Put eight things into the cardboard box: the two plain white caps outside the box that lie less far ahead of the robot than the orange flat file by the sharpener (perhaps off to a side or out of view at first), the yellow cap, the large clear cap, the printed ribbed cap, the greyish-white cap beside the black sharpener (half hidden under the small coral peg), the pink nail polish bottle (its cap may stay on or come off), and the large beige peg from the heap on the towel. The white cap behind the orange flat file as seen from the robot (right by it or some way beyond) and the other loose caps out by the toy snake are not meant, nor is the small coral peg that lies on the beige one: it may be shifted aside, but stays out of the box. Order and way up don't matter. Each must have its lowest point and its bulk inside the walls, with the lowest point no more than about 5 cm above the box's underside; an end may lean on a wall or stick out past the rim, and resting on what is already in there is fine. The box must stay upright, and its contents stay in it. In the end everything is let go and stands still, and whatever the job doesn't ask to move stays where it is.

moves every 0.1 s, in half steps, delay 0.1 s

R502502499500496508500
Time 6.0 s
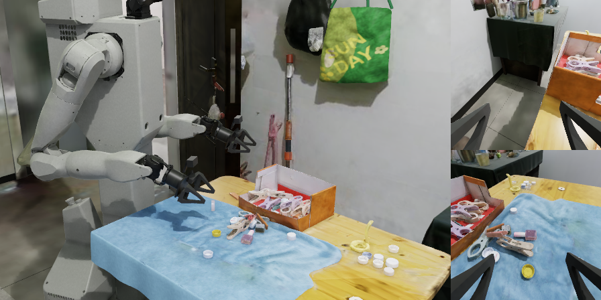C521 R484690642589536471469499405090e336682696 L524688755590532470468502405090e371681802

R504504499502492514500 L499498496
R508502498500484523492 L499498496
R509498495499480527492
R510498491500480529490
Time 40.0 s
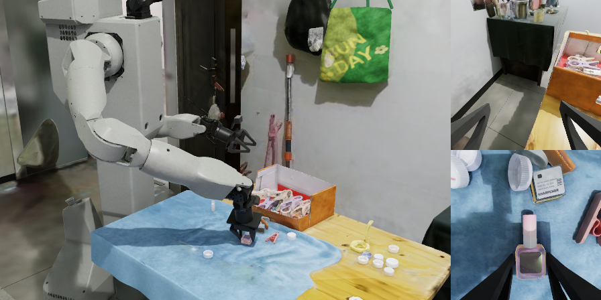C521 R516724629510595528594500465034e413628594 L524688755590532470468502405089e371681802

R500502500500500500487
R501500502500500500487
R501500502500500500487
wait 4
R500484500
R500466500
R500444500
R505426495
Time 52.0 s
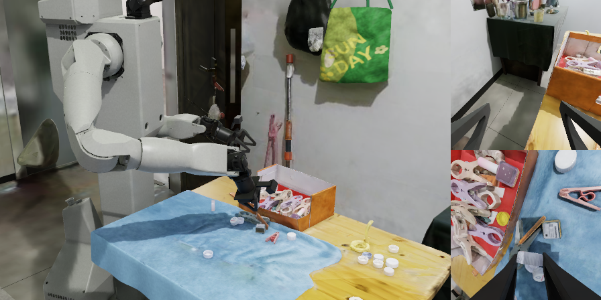C521 R524706653532590530478538410031e408637597 L524688755590532470468502405089e371681802

R541482522484466496490
R545484519482468497490
R547488520482468497490e570464512
R546492525482466497490e574454511
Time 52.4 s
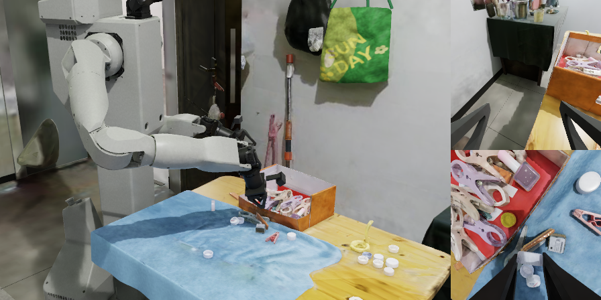C521 R531705657528593526500527404031e419634600 L524688755590532470468502405089e371681802

R551488521482462497490e578450514
R562478514479462493490
R563472518481466493490
R551482521482468495490e576434520
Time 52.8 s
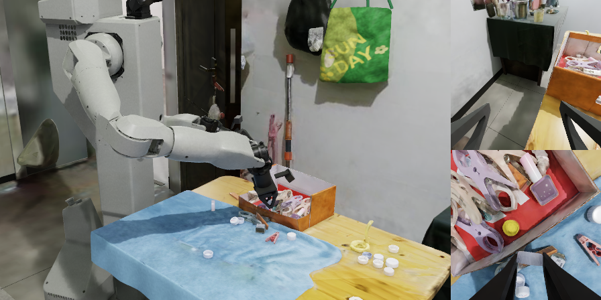C521 R538705660523595520525515404031e432626603 L524688755590532470468502405089e371681802

R545490521481466497490e572440526
R547492514480464495490
R546492516482466495490
R535512515491480496490
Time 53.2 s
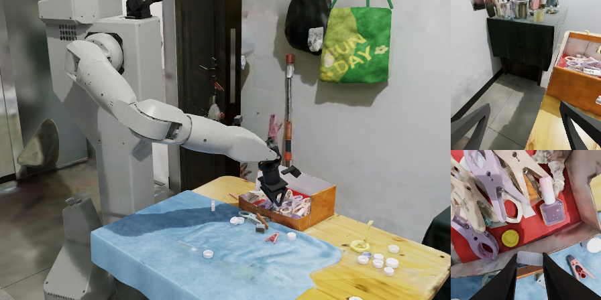C521 R544707663520597514547503412031e443619608 L524688755590532470468502405089e371681802

R528528511495492497490
R515536510e509534525
R504536505e498538517
R495534505
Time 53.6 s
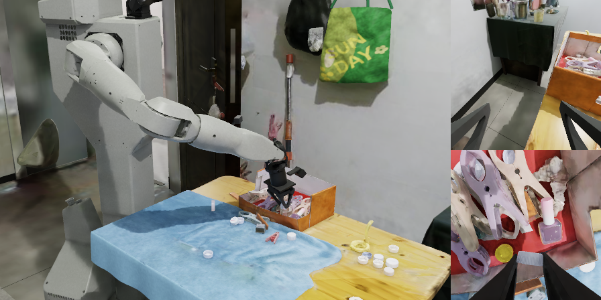C521 R549711665521597512551500414031e447619612 L524688755590532470468502405089e371681802

R494528500
R502516499
R503512503
R504512505e498520509
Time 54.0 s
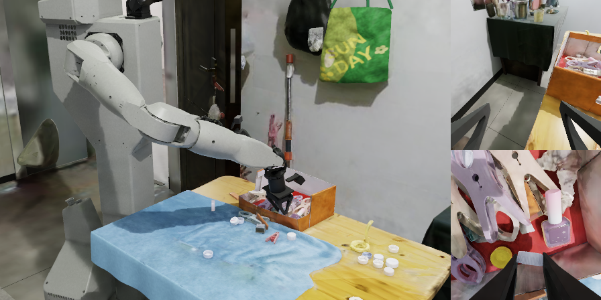C521 R548716664520597512550500414031e447623613 L524688755590532470468502405089e371681802

R504514505e496522509
R497520503
R495512504501500502514
R499502502500500500510
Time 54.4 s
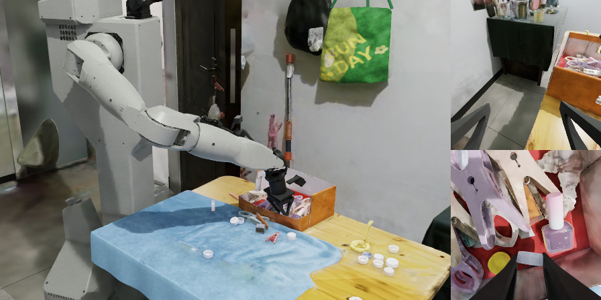C521 R548719664520597512550500414033e446626615 L524688755590532470468502405089e371681802

R502498501500500500507
hold
R502496501
R502496501
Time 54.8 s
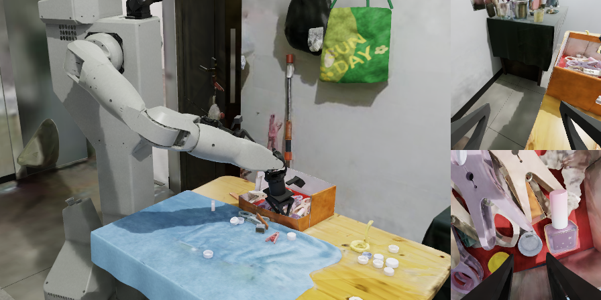C521 R548719665520597512550500414041e446626615 L524688755590532470468502405089e371681802

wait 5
R500484500
R500466500
R491446498
R486432494501500498500
